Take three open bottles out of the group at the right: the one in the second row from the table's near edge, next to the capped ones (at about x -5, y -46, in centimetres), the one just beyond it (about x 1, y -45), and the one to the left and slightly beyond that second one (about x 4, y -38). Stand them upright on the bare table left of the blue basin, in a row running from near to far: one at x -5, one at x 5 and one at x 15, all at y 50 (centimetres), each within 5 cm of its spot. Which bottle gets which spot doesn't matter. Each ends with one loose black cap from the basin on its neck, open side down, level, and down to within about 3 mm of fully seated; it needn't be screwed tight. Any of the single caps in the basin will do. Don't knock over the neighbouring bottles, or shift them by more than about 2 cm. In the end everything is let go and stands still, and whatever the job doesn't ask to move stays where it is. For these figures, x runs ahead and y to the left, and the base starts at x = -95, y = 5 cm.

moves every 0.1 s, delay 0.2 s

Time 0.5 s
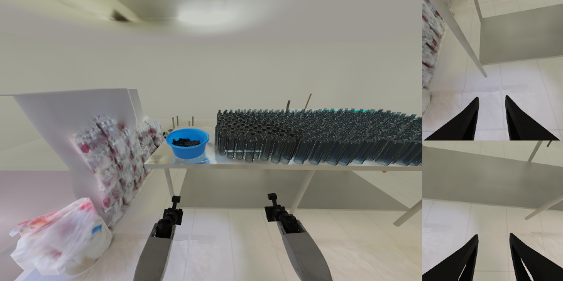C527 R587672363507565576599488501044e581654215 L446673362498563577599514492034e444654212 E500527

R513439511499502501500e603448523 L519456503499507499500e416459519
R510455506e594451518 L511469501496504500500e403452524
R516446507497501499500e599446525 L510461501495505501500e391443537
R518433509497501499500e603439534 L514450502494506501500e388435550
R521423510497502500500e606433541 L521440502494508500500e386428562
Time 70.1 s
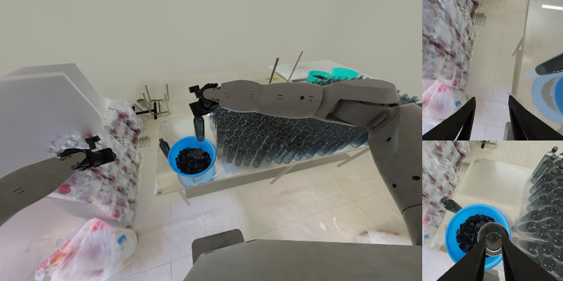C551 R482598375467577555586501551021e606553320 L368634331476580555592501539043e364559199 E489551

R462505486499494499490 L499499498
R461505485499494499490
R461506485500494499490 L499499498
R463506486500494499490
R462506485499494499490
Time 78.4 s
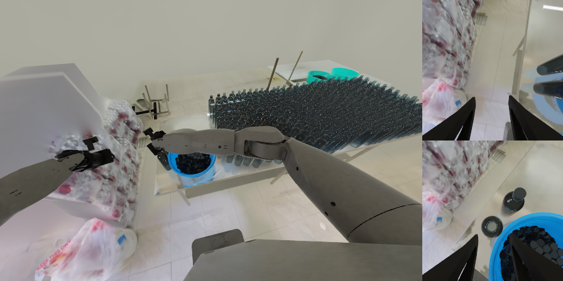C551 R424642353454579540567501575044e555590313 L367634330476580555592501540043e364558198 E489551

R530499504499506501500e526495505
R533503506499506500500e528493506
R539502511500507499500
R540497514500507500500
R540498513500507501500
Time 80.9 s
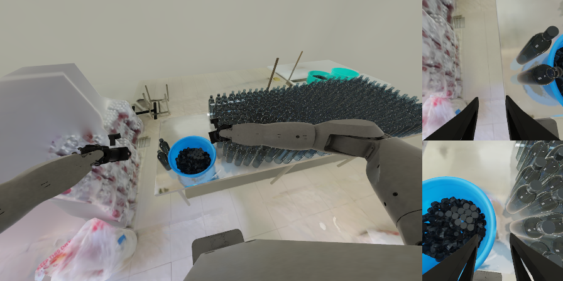C551 R509642372481580557595500531044e621579309 L386638339492582556599502511035e365562208 E489551

R540499509500507501500 L528505513498511500500
R541499509500507500500 L528512509496512500500
R540501507500507500500 L529505514498512500500
R540501507500507500500 L528501516499511500500
R540501507499507500500 L528500517499511501500
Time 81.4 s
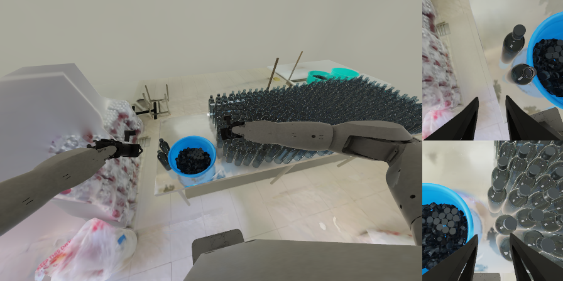C551 R527641377487579560598500521044e632577303 L400640346503584554599503490035e367566216 E489551

R540500507499507500500 L527500517499511501500
R540499508500507500500 L528501516499512500500
R540500507500507501500 L529502516499512500500
R539501507500506501500 L527501516499511501500
R541501507500506500500 L528500516498511501500
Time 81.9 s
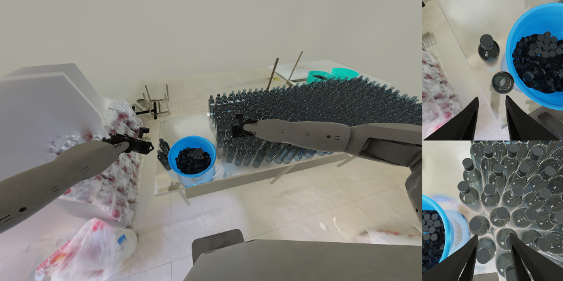C551 R545641381494579561599500511044e641574297 L413643353513585551596503471035e370568226 E489551

R542500507500507500500 L528500516498512500500
R540500507500507500500 L526500516499511500500
R541501508500507500500 L523500515500511501500
R541501508500507500500 L521500513499512501500
R541500507500507500500 L519499512499511501500
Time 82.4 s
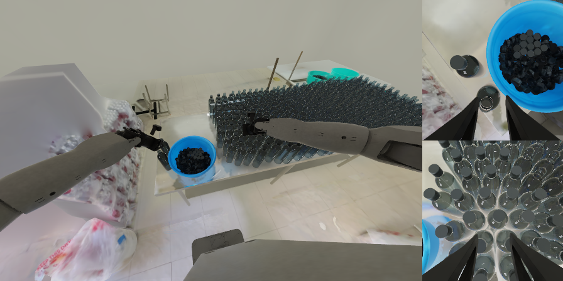C551 R562641384499579561600500502044e649572291 L426645359522587545588502453035e374569237 E489551

R542500508500508500500 L518498513500511500500
R541500508500508500500 L518498512500511500500
R540500507499507500500 L516501511499511501500e511505516
R540500507499507500500 L518502511499510501500e512509517
R542500508500507500500 L521505512499508501500
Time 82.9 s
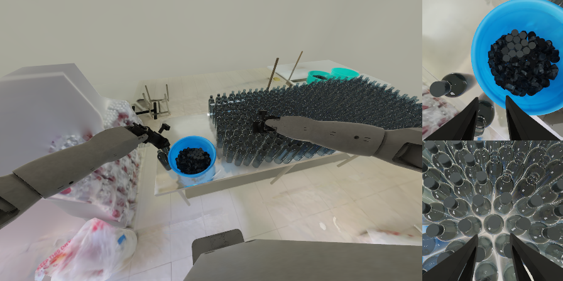C551 R580641388506579561600500491044e655570285 L434647363529588537577502436035e378569247 E489551

R541500507500507500500 L522512506497508501500
R541500506500507500500 L525515509497505502500
R541500506500507500500 L528515514497502503500
R540500507500506500500 L530516514497501503500e524518523
R541500507500507500500 L529522510497501503500e524521520
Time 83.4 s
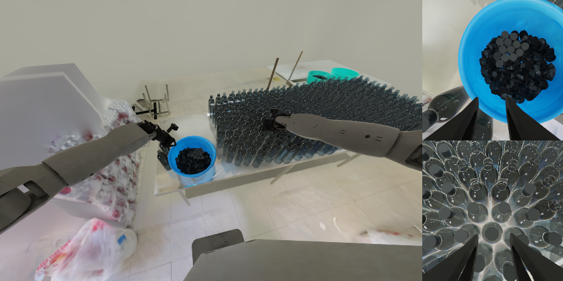C551 R597641392512579560598500480044e659567281 L443652368531590531569501428035e385572255 E489551

R542500506500507500500 L525532504495500503500
R540500506500507500500 L519538500494500504500
R540500506499507500500 L517535502495500505500
R539501506499507500500 L516532504495501505500
R536500506500507500500 L514531504495501505500
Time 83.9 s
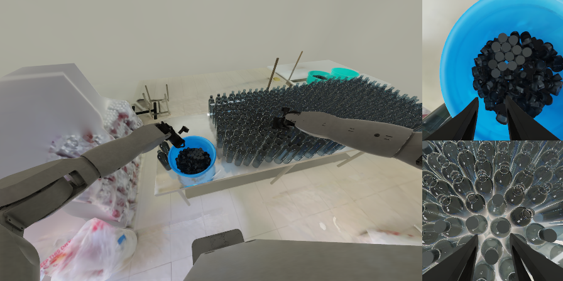C551 R615641396518579559595500470044e662566277 L454664372526593525569500428035e395580265 E489551

R531501504500506500500 L511530503497500503500e521519509
R525503503500505500500 L509528500e516521502
R520504502500504500500 L506528496
R517504501 L504524496
R513503501500502500500 L502515500
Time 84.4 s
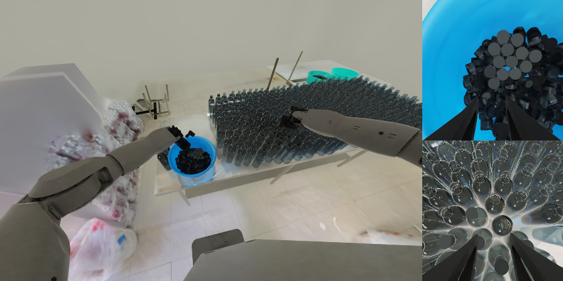C551 R629642399524579556592500461044e663565276 L459678374520596521569501427035e405588271 E489551

R511505500 L502511501
R509508499 L503507501
R507509499 L502507500
R506508499 L501506501
R507508499 L501508499
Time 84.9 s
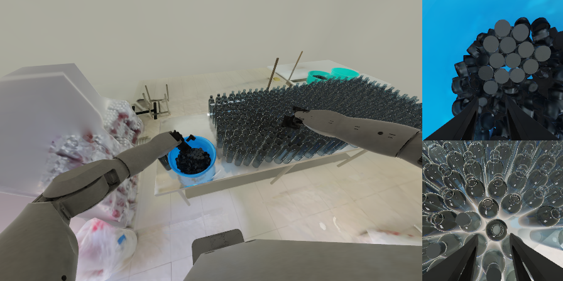C551 R634644400524579556591501459044e663566276 L459685374520596520569500428035e408592271 E489551

R506509499 L501508499e505508497
R505508499 L501507499e505508497
R503505498 L502505498
R502503498 L502502498
R502501499 L502499500
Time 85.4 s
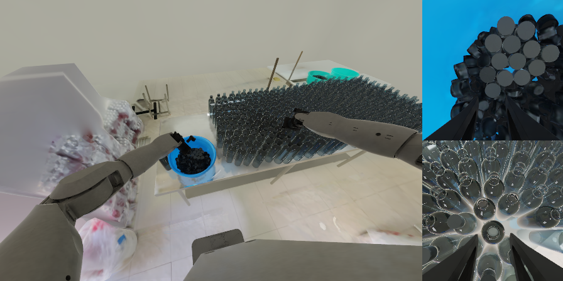C551 R636646400525579556591501459044e663566276 L459689374520596521569501428035e410594270 E489551

R501501499 L501498500
R502502498 L501498500
R502502498 L501498500
R501501499 L501498500
L501498500
L500498500
hold
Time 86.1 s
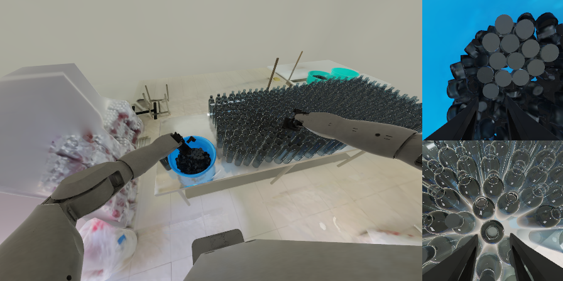C551 R636647399525579556591500459044e663567276 L459689374520596520569501428035e410595271 E489551

hold
hold
hold
hold
hold
L500498501
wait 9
R501509503 L499502500500503500500
R502519507 L499506501500506500500
R501524506 L498509501501507501500
R498524502 L500508503501507500500
R498519501 L501507504501505500500
R500517500 L499508504e510511499
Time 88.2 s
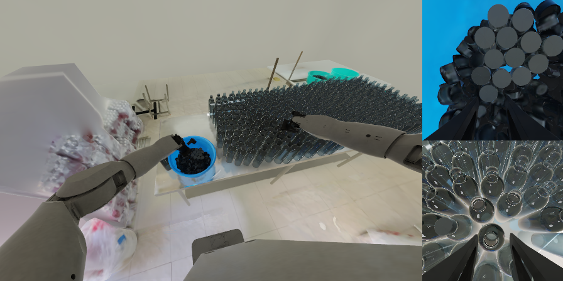C551 R638654402525579556591500458044e661569278 L459694373522596518563500422035e412595271 E489551

R500510500500500500468 L500510502e510514496
R499504499499500500468e498506499 L501515497
R499498500500500500481e500504498 L501515492498500500479
R500499499500500500491 L502506495499500500479
R501499499500500500491 L500501499500500500488
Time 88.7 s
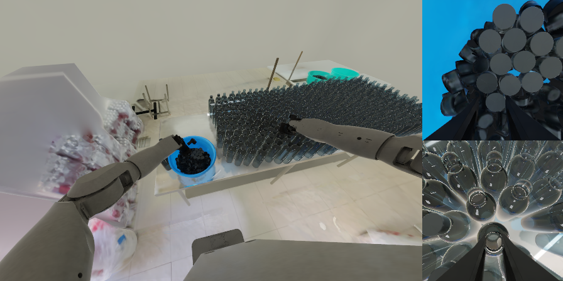C551 R637660402525579556591500459022e659572279 L459697375522596519561501421031e415598272 E489551

R501497501500500500492 L499500500500500500488
L499500499500500501488
hold
hold
R501492501 L499493499
R501485502 L498485498
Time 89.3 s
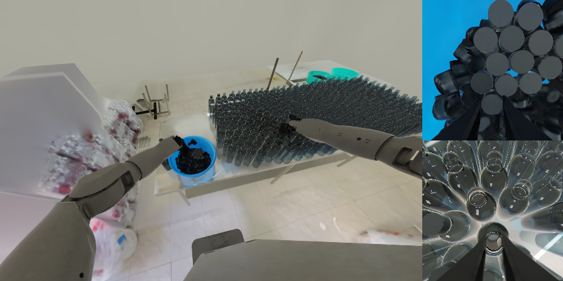C551 R637660402525579556591500459021e659573279 L459698375523596519561501421027e416599272 E489551

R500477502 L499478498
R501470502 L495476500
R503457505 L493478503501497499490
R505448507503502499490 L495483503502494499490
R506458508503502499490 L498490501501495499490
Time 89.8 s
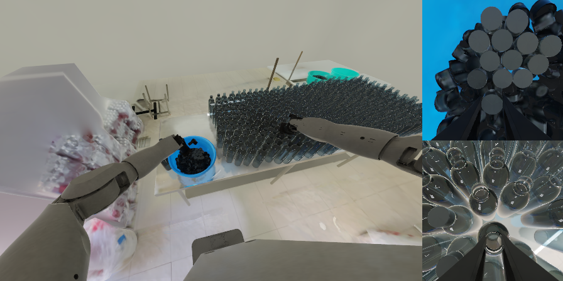C551 R635657400524581553592499460021e660571278 L460693373522596518560501420027e413597271 E489551

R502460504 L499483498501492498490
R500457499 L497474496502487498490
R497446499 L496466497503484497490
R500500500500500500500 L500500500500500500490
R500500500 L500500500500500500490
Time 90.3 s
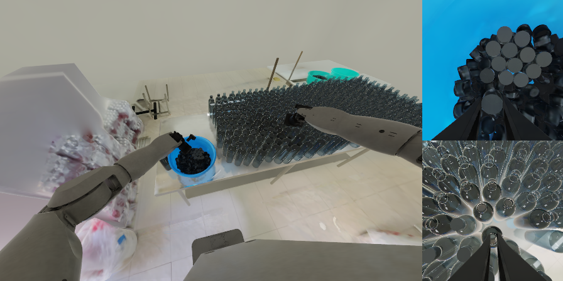C551 R637638401526580554591498459010e663566276 L460683375520594526573503431027e408597267 E489551

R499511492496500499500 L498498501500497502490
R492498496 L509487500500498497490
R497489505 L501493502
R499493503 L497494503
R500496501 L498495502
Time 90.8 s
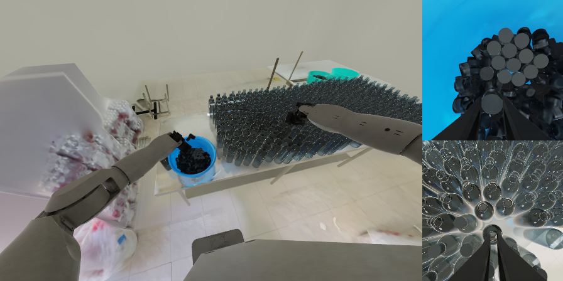C551 R637637400526581553591498458010e664565275 L460683374520594526575503433027e407599265 E489550

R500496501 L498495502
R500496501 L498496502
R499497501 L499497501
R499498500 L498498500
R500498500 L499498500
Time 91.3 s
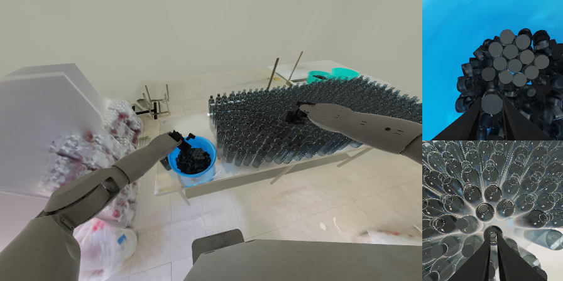C551 R637636401526581553591498458010e664565275 L460682375520594527575503434027e407598265 E489550

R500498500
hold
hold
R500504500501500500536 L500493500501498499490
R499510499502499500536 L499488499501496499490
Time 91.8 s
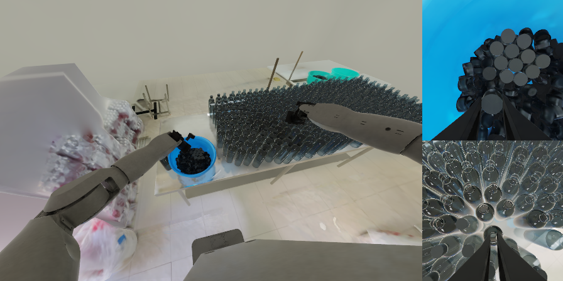C551 R637636401526581553591499458010e664565275 L459682375520594527575503434027e407598265 E489550

R498514498501499501522 L497483497502495498490
R499517496 L497482495502494498490
R499518496500500500500 L498478494502490497490e487496488
R498517497 L498474493502486497490e485491490
R497516497501500500500 L499468495502485497490
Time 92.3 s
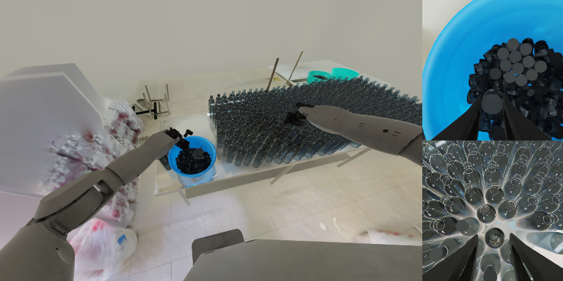C551 R637638402525579556591501459044e664566275 L458673376519592533581505441027e404598262 E489550

R498516497 L497464498504485498490
R499511497 L496463500505484498490
R500507497 L496467496504484498490e489495490
R500503498 L496476491503485498490e490496490
R500502499 L496479489503485497490
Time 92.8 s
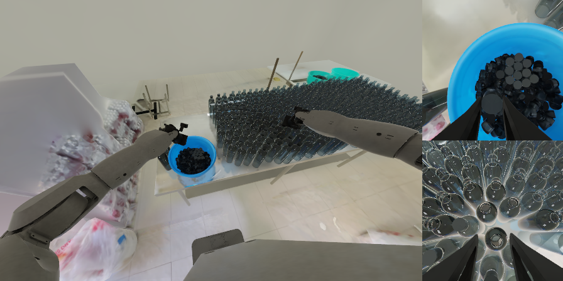C551 R636644401525578557591501459044e663567275 L455657376511589544594505467027e398595258 E489550

R500502499 L493478490503485497490
R500502499 L492479490503485497490e488491491
R499501499 L488481485503487498490e482482489
L483477483504490499490
L473472484505494500490
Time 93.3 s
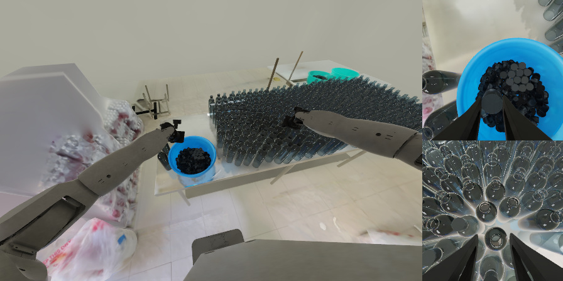C551 R636644401525578557591501459044e663567275 L452647371502587550600501494027e393594252 E489550

L470479479504498500490
L472488476e473474473
L472494474502499500490e474474472
L471495475
L470489480504499500490
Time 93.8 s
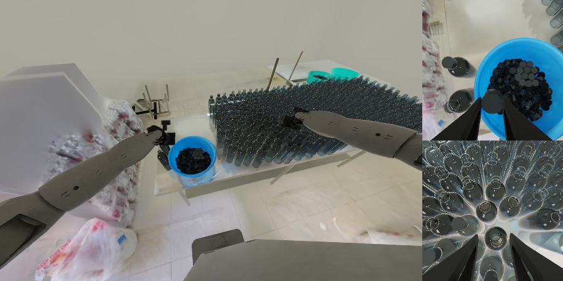C551 R636645401525578557591501459044e663568275 L440639361499584555600501501027e382586241 E489550

L470496476
L471499473502500500490
L473502473
L471503474502499501490
L474502477
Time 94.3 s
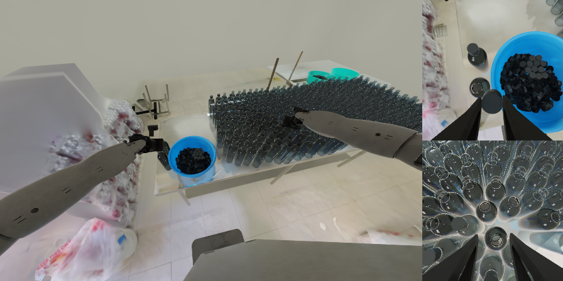C551 R636645401525578557591501459044e663568275 L427636351499581559600501501027e373578227 E489550

L481503480501500500490
L486509490
L491513498
L494515501
L498511500
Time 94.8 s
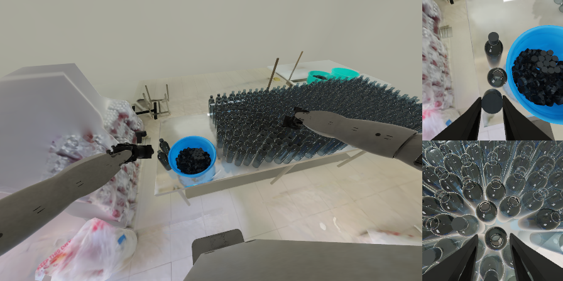C551 R636645401525578557591501459044e663568275 L416638343497579561600502502027e369574215 E489550

L501508502
L503506504
L503508505
L504508505
L504508504
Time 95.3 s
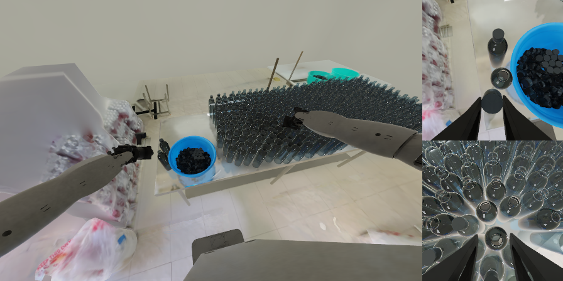C551 R636645401525578557591501459044e663568275 L414642345497579561600502502027e369575216 E489550

L504508504
L504506503
L503504501
L503501500
L503501499
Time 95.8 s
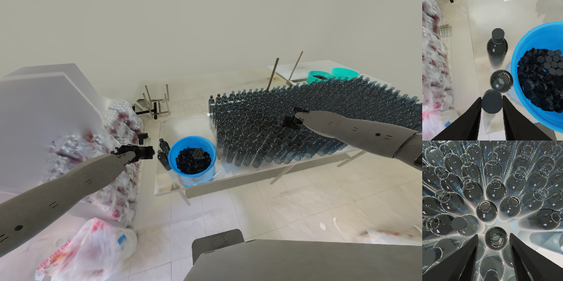C551 R636645401525578557591501459044e663568275 L414645347497579561600502502027e370577218 E489550

L503501499
L502501499
L502501500
L502500500
hold
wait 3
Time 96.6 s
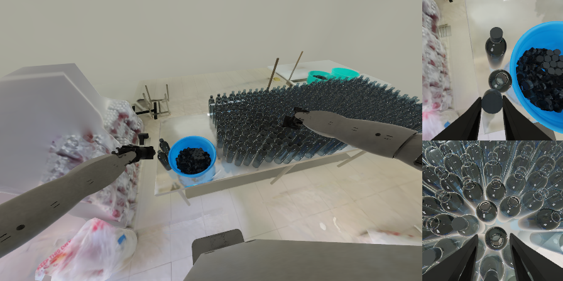C551 R636645401525578557591501459044e663568275 L415645347498579561600501502027e370577218 E489550

R501508497
R503517496499500501500
R503524494
R503524494
R500519497
R500516500
R500514501
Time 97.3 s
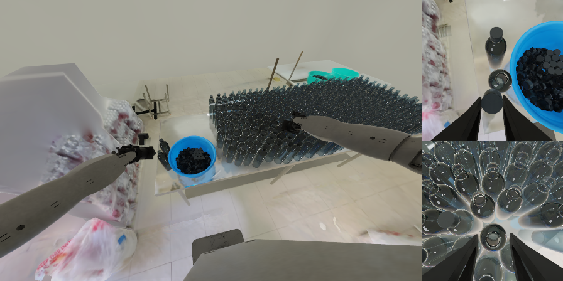C551 R637653399524579556591502459044e662570275 L415645347498579561600501502027e370577218 E489550

R499514500
R499508500499499500468
R499502500499499499468
R500498501500500499481
R500497501500500500491
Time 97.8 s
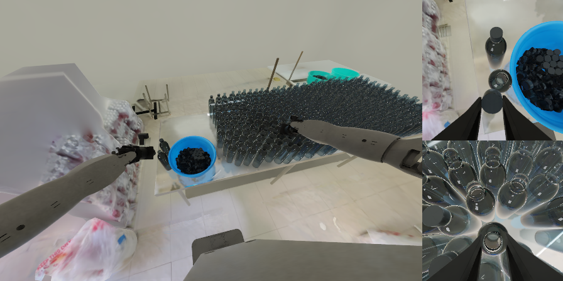C551 R637660399524579556591501459027e661572276 L415645347498579561600501502027e370577218 E489550

R501497501500500500492
R500497501500500500492
R501497501
R501497501
R500498500
hold
R501492501
R502485502
R501478501
R501470503
R503458505
R504449507503501500490
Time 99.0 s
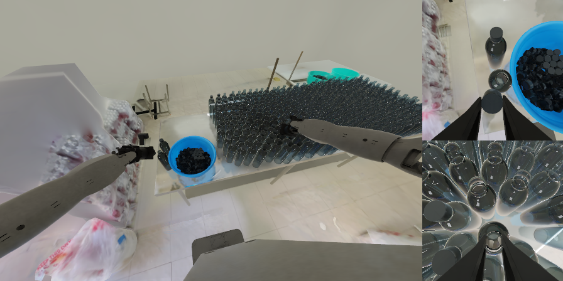C551 R636659397523581554592500460021e661571276 L415645347498579561600501502027e370577218 E489550

R504459508504501500490
R504459508504501500490
R500457506
R500454506
R501448509504501500490
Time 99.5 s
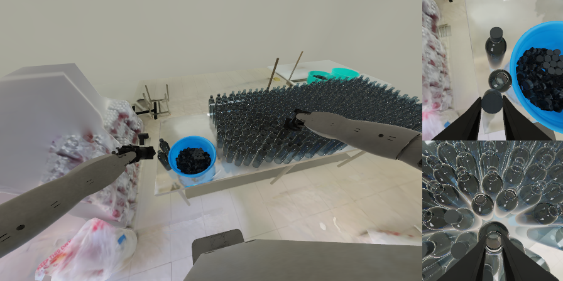C551 R636646397524581553592499460021e664567274 L415645347498579561600501502027e370577218 E489550

R502446508504501500490
R501449506503500500490
R500448507503500501490
R501447507504500500490
R500448507504500500490
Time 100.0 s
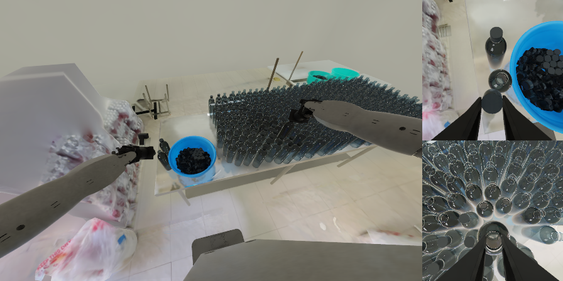C551 R636629397524581553591499460022e666562272 L415645347498579561600501502027e370577218 E489550

R500448507504500501490
R501448506503500500490
R500449505503500500490
R496448505504499500490
R491448505505497501490
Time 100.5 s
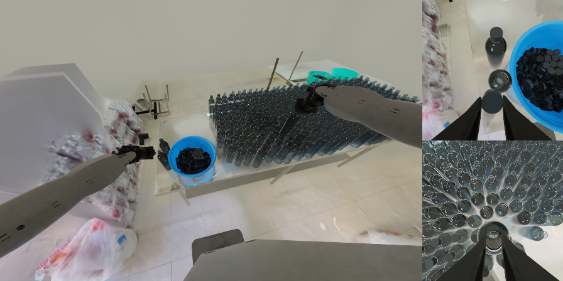C551 R636611398524581553592499460022e668558271 L415645347498579561600501502027e370577218 E489550

R490454505505496500490
R479465504505495500490
R469476503504493500490
R469483502503493500490
R467485503504493500490
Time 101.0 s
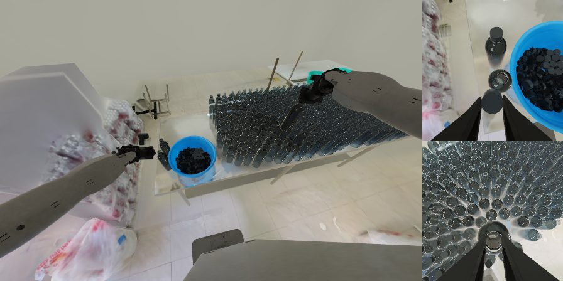C551 R631597398521580556594500466022e668555271 L415645347498579561600501502027e370577218 E489550

R463485504504493500490
R461486504504494501490e494492511
R459487503504494501490e493491513
R458483504504493501490
R459477506505494501490
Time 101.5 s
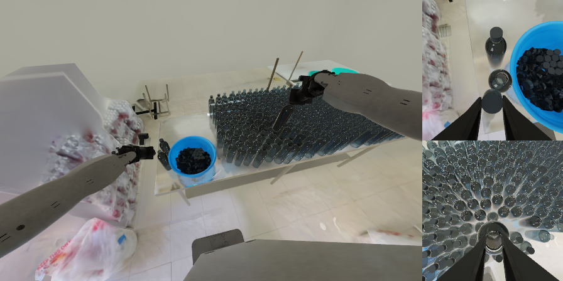C551 R616598397515580558597499476022e666555274 L415645347498579561600501502027e370577218 E489550

R459480506505494501490
R459485503504494501490
R461486503504494501490
R460487503504494500490
R460487503504494500490
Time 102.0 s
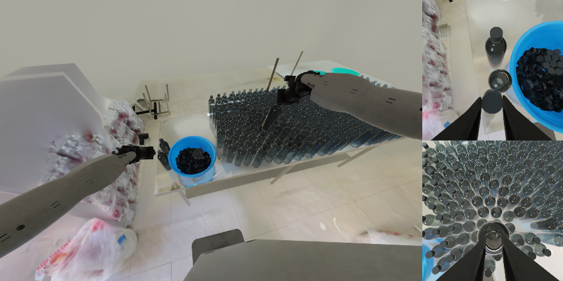C551 R598597397508579561599501486022e662555280 L415645347498579561600501502027e370577218 E489550

R461488502503494501490e489490516
R459488502503494501490e488489516
R458482504504494501490
R459477506506494501490
R460481505505494501490 L503499500
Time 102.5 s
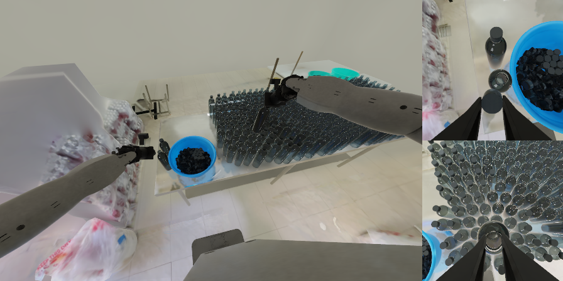C551 R581600396502579561600500496022e657554287 L415645347498579561600501502027e370577218 E489550

R465485503504494501490 L505500501
R471486503504495501490 L507500501
R477486503504497501490 L507500501
R483487502503498501490 L505500500
R486487503503498501490 L505500500
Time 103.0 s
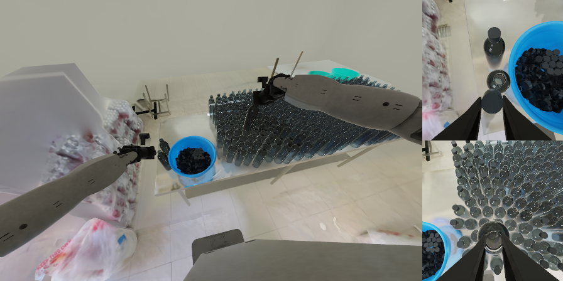C551 R565598397496577563600501506022e651554293 L416646347498579561600501502027e371577219 E489550

R487487503503498501490 L506500500
R488488504503499500490 L506500501
R488488503503499501490 L506499500
R488487503503498501490e496492505 L505499500499500499490
R490487503503499501490e496491504 L505499500
